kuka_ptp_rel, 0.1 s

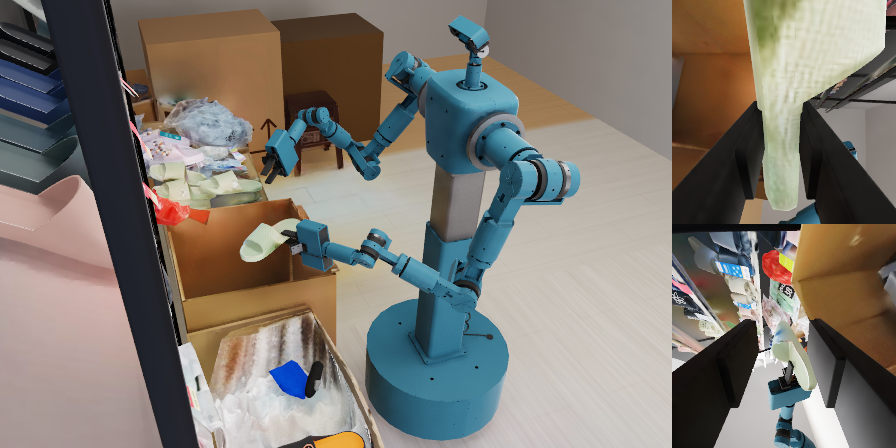R joints 127 -83 76 102 46 -68 -102, 584 -239 1010, 63 70 -33, -32 -15 -94, 32. L joints -100 -97 125 -102 -33 38 -60, 582 18 939, 56 -81 -15, 10 -12 99, 18. Torso joints 246. Base. Camera 883 1467 1992, -25 -79 -56, -95 30 0

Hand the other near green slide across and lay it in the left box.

R: PTP_REL {A1 -1.51, A2 1.42, A3 2.18, A4 -0.16, A5 1.45, A6 1.53, A7 -2.11}
R: GRIP(32.8)
L: PTP_REL {A1 -2.05, A2 2.82, A3 -1.15, A4 -0.08, A5 -2.47, A6 2.52, A7 -0.99}
L: GRIP(0.0)
